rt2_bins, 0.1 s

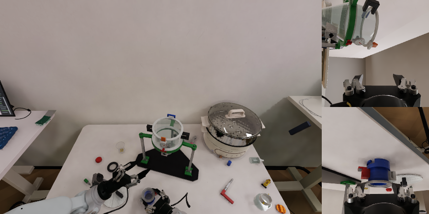R 378 64 54, 62 61 -49, -71 71 -1, 64. L 389 66 299, 29 -83 48, -3 49 87, 71. Camera 100 -9 833, 76 2 -65, 2 -100 -1

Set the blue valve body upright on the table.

0 128 128 128 128 128 128 174 128 128 128 128 128 128 50
